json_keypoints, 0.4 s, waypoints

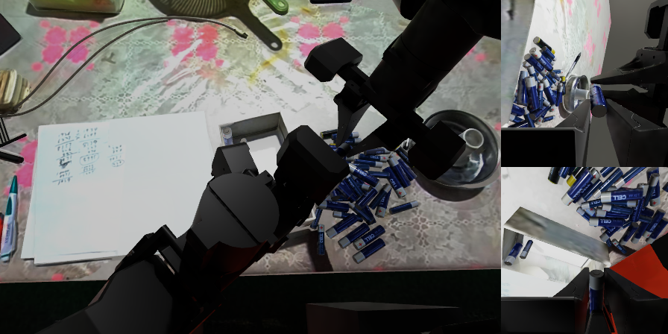R 265 -113 132, -27 32 -91, -76 -65 0, 11. L 232 -80 142, 60 -72 -35, 23 -27 94, 12. Camera 94 13 545, 33 -1 -94, -3 -100 0
{"right": {"points": [298.0, -151.4, 241.3, 277.4, -102.8, 132.4, 253.5, -123.1, 132.4]}, "left": {"points": [159.8, 6.2, 183.5, 235.8, -84.1, 156.5, 228.5, -75.6, 126.6]}}

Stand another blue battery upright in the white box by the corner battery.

{"right": {"points": [301.6, -155.6, 248.9, 285.3, -103.8, 139.8, 253.0, -130.8, 139.9]}, "left": {"points": [156.0, 11.3, 186.8, 231.2, -77.1, 154.3, 226.2, -71.4, 134.4]}}
